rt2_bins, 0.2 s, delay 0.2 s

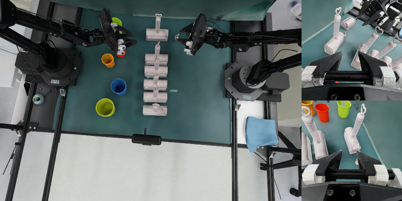R 154 -115 137, 35 79 -51, 93 -29 21, 35. L 115 96 151, 30 -89 -34, -88 -40 27, 40. Camera -315 -9 901, 20 1 -98, 8 -100 1

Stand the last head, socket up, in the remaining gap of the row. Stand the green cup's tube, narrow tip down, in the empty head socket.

0 140 111 121 111 130 124 115 136 132 126 130 143 139 100
